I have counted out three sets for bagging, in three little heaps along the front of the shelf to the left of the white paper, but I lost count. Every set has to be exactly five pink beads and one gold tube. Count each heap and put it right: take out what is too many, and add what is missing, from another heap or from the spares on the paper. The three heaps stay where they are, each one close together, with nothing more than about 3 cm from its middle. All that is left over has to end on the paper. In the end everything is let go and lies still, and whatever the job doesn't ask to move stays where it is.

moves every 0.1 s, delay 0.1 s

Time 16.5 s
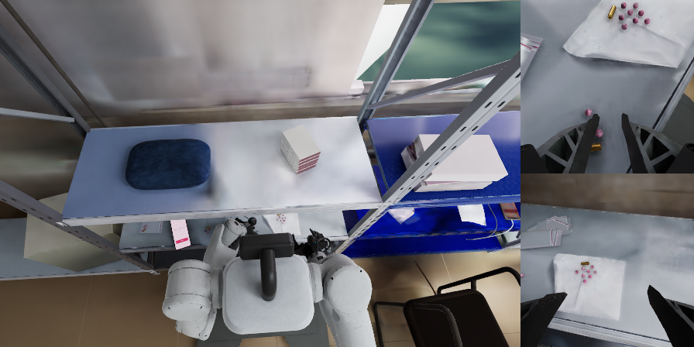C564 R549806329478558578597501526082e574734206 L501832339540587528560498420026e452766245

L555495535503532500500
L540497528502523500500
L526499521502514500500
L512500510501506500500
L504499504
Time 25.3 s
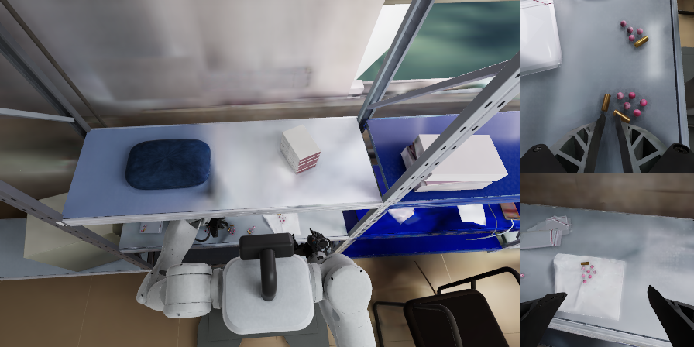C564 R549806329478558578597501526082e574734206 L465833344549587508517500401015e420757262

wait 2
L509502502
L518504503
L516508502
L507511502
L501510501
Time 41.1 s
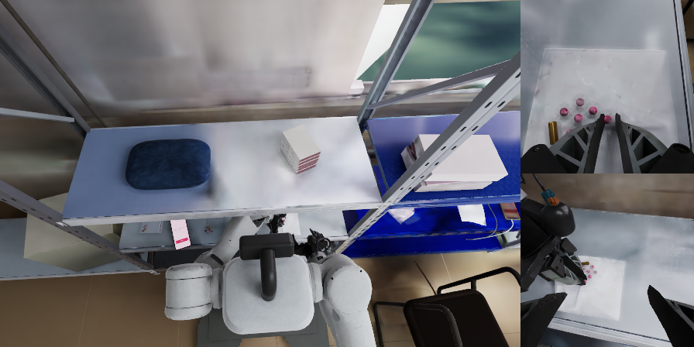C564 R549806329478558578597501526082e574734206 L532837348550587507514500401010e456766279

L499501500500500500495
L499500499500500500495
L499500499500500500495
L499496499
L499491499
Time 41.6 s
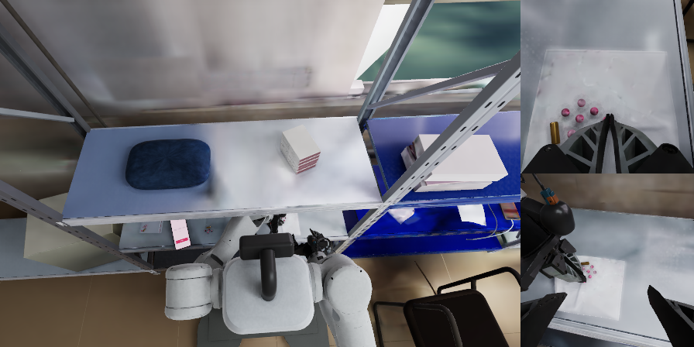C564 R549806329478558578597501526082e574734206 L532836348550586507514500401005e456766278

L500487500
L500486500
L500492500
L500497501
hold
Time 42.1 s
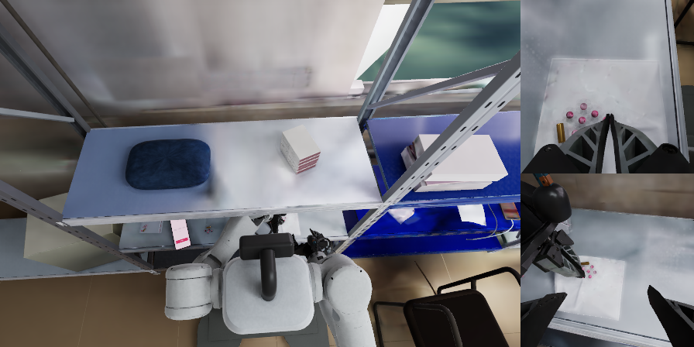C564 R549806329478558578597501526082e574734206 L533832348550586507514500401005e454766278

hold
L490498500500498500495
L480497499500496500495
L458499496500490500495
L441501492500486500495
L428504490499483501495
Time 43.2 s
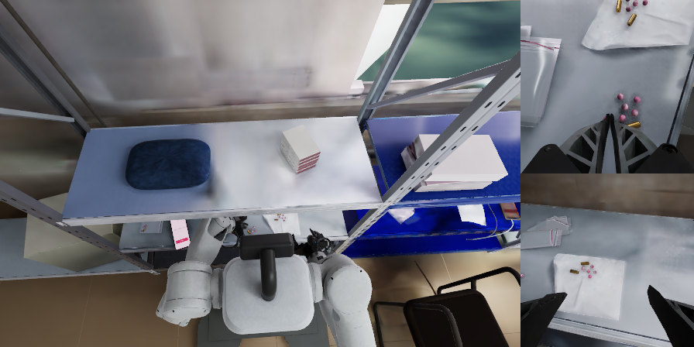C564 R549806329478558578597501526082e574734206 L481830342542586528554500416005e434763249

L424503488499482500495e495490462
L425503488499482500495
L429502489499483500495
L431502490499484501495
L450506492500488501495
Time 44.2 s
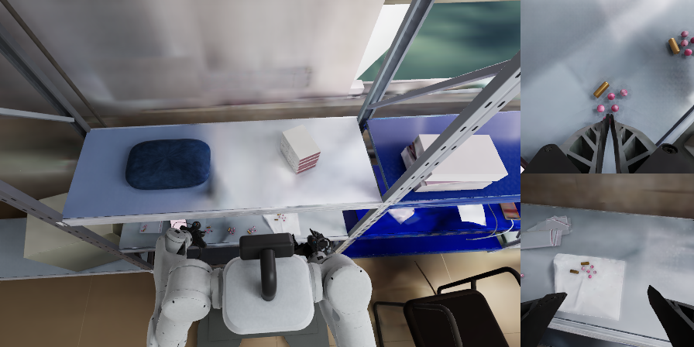C564 R549806329478558578597501526082e574734206 L437836335530587540581500441005e431758233

L501507501
L501504501
hold
hold
hold
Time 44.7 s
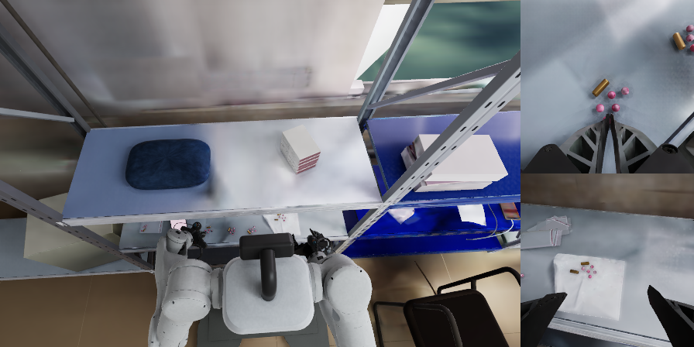C564 R549806329478558578597501526082e574734206 L437838335530586541581500441005e432759233

hold
hold
hold
L500501499500500500514
L500501499500500500510
L500500499500500500507
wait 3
L500494500
L500488500
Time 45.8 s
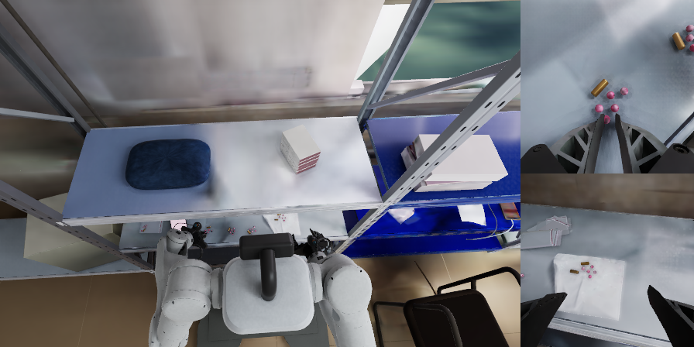C564 R549806329478558578597501526082e574734206 L438837335530586541581500441015e431758233

L492484499
L485482497501501500500
L468476492503504499500
L457470488504506497500
L447467486505508496500
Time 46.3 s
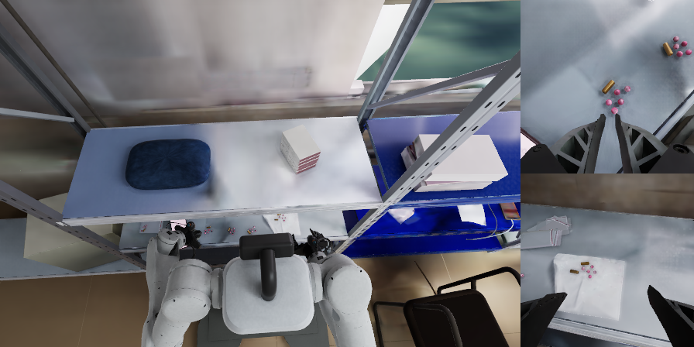C564 R549806329478558578597501526082e574734206 L431827333534584542578499438015e427755230

L448466486507510494500
L458475489506507496500
L471485493503504498500
L488494496
L494498500
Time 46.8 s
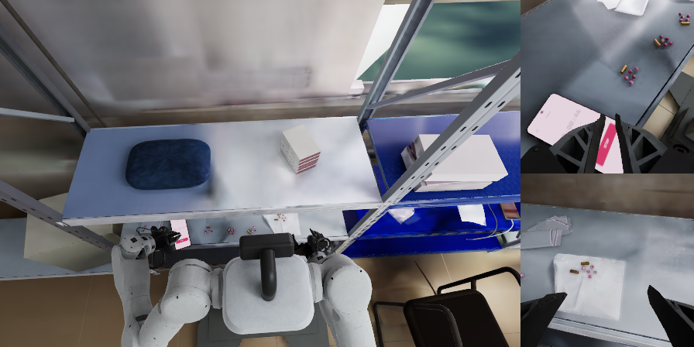C564 R549806329478558578597501526082e574734206 L412815327546577545570500428015e418748229

hold
hold
hold
hold
hold
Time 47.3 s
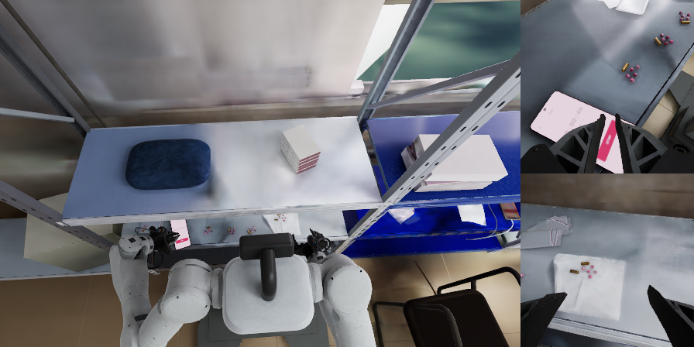C564 R549806329478558578597501526082e574734206 L412815327546577545569500428015e417748229

hold
hold
hold
hold
hold
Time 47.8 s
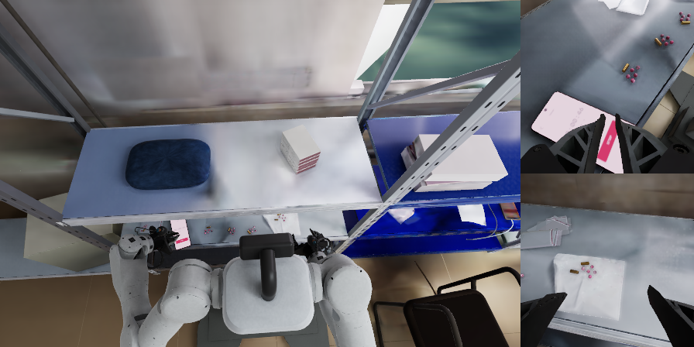C564 R549806329478558578597501526082e574734206 L412815327546577545569500428015e417748229

hold
hold
hold
hold
hold
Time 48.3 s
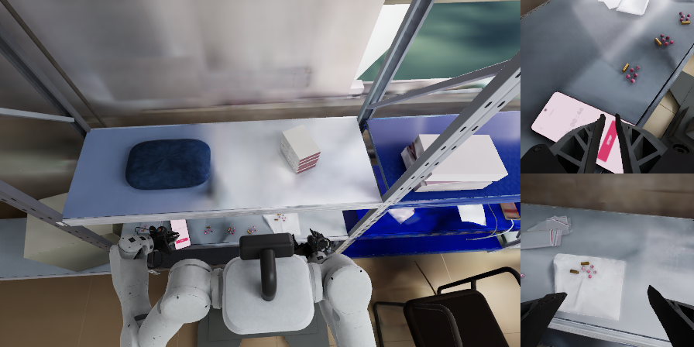C564 R549806329478558578597501526082e574734206 L412815327546577545569500428015e417748229

done
